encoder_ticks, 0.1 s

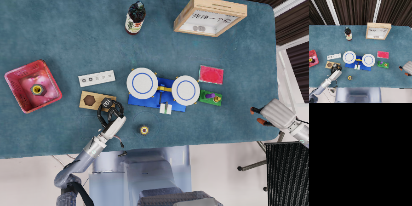R joints 35 -49 -12 -76 -116 67 22, 325 -376 151, -19 18 -97, 72 69 -1, 27, tips -13 97 122, -27 126 139, -29 76 89, -43 78 74, -58 79 61. L joints 3 -123 -66 -45 18 -63 230, 389 219 41, 81 29 -51, 33 -94 -1, 39, tips 7 92 124, 26 125 144, 23 80 76, 40 82 68, 57 81 60. Camera 350 246 894, 5 -25 -97, -3 -97 25
2446,1489,1912,1179,731,2812,2293,27,-13,97,122,-27,126,139,-29,76,89,-43,78,74,-58,79,61,2084,651,1296,1537,2251,1327,4670,39,7,92,124,26,125,144,23,80,76,40,82,68,57,81,60

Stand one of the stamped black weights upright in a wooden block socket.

2446,1489,1912,1179,731,2812,2293,32,-13,97,121,-27,125,139,-29,76,89,-43,78,74,-58,79,61,2081,655,1298,1536,2252,1325,4667,39,7,91,124,26,126,144,23,80,76,40,82,68,57,81,60
